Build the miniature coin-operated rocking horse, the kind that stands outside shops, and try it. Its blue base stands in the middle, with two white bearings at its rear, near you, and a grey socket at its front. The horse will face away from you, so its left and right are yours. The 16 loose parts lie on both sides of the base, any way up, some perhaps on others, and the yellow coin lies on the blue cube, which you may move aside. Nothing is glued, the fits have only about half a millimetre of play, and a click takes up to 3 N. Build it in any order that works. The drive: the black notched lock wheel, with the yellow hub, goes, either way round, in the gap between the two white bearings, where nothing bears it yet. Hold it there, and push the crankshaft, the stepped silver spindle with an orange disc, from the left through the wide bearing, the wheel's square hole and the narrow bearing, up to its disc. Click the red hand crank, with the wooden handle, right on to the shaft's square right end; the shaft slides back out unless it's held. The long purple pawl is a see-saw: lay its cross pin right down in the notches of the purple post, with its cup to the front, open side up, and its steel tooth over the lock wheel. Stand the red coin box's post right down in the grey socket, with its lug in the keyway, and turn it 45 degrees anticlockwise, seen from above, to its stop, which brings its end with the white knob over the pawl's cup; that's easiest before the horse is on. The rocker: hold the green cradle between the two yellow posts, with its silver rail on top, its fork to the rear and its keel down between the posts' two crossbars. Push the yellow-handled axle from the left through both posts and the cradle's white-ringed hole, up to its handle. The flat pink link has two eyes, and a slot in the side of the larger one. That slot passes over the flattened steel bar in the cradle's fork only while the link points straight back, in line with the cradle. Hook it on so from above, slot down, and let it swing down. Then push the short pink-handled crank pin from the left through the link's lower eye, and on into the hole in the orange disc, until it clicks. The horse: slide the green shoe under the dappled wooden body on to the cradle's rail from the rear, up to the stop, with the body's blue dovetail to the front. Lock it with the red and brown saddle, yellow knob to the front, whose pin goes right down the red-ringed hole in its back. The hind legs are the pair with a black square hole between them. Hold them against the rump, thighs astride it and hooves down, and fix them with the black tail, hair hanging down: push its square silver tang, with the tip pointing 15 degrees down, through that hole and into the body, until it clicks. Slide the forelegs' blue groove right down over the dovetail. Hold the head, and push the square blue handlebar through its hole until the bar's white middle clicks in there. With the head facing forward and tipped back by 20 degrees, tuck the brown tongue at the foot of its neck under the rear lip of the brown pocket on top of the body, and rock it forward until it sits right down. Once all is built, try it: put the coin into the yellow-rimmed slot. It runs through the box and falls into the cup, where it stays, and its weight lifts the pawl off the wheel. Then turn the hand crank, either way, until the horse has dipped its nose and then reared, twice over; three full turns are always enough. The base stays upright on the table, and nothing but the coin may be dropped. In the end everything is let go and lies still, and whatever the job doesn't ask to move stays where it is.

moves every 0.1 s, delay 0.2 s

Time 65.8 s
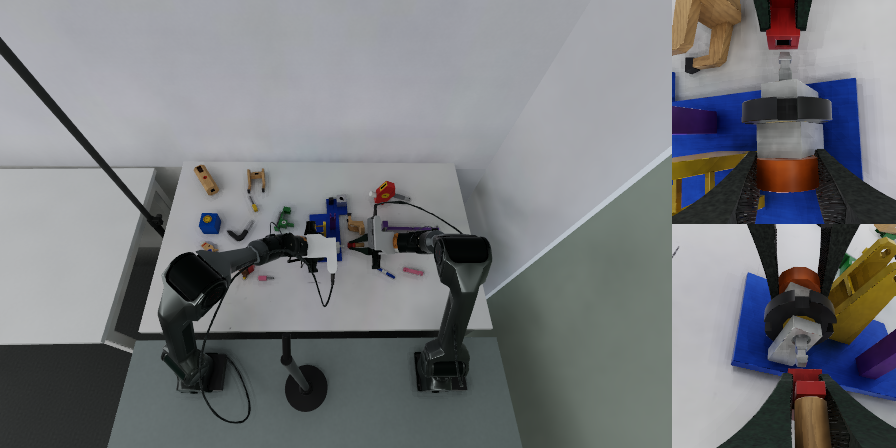C560 R515735365413546519498458591018 L495735365545580539506541409034

R500499498
R500499498
R500499498
R500500498
R500500498
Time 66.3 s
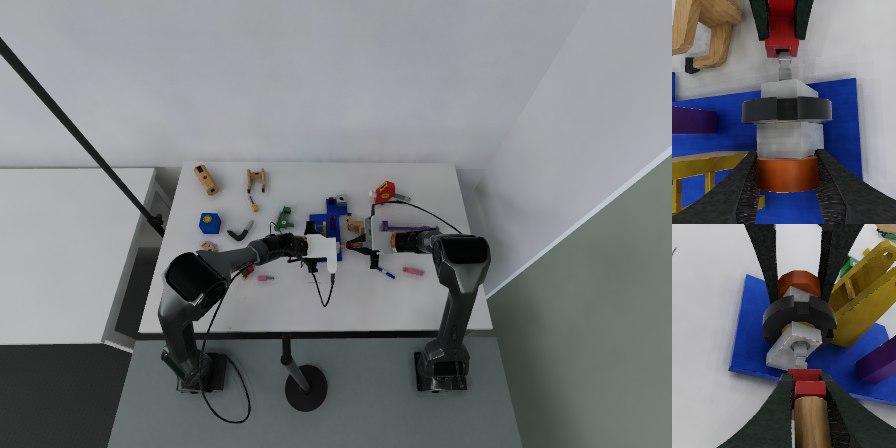C560 R514735365413546519498458591018 L495735365545580539506541409034

hold
hold
hold
hold
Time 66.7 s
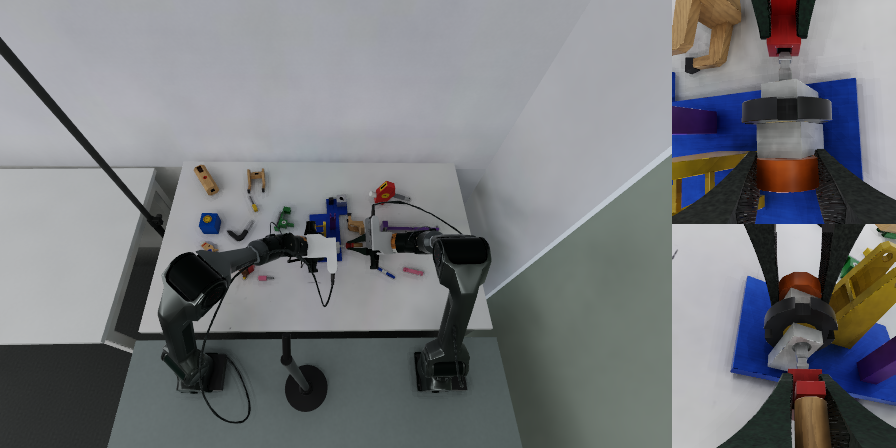C560 R514735365413546519498459591018 L495735365545580539506541409034

R499500499
R498500499501500500490
R498500499
R497500500
R497500501
R496500501
R497500500
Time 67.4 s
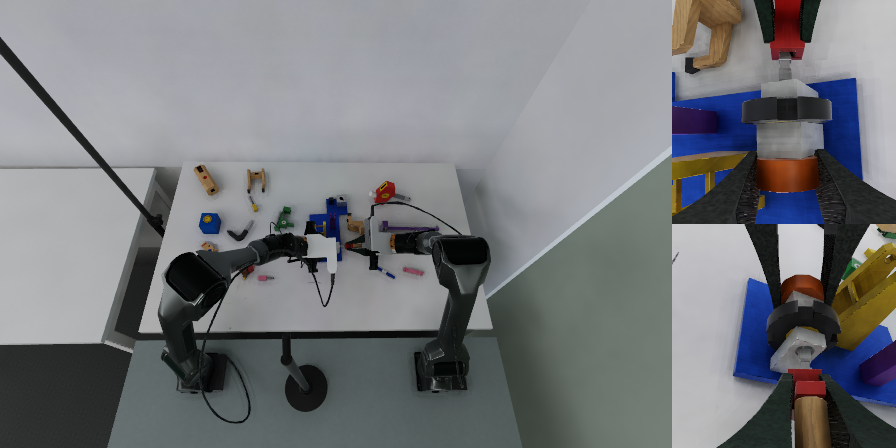C560 R513735364414546519499459591018 L495735365545580539506541409034

R498500500
hold
hold
hold
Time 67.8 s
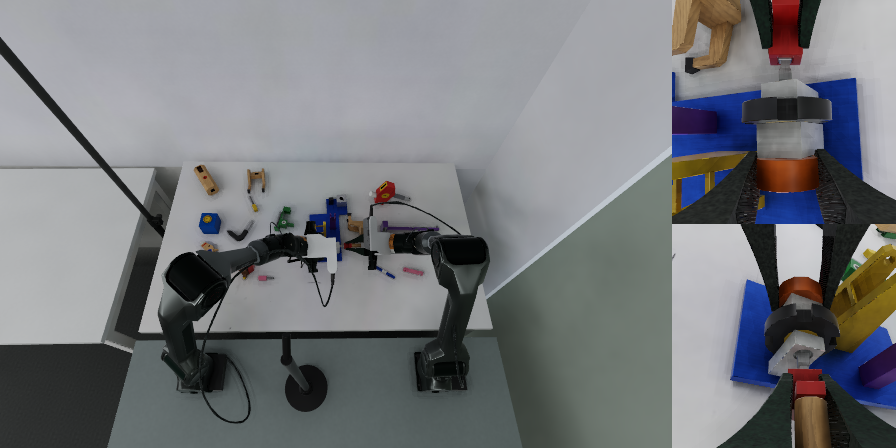C560 R513735364414546520499459591018 L495735365545580539506541409034

hold
R497500499
R494499498501499500490
R494499499
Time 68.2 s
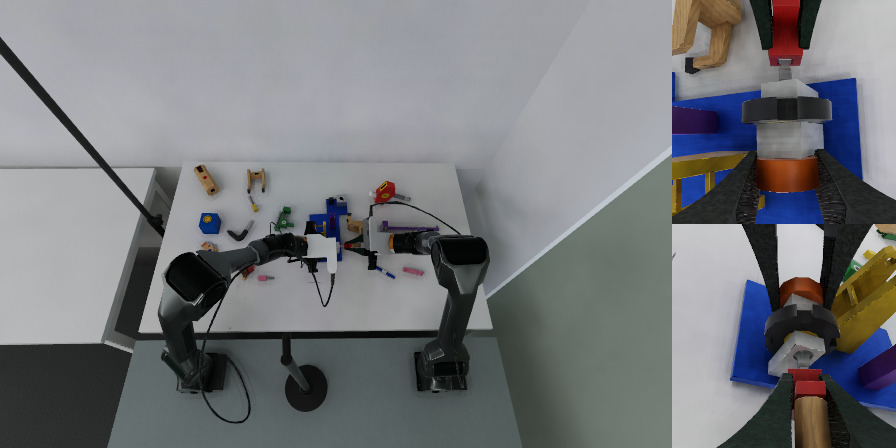C560 R513735364414546520499458591018 L495735365545580539506541409034

R493499498501499501490
R492498498
R492498497501498501490
R493498497
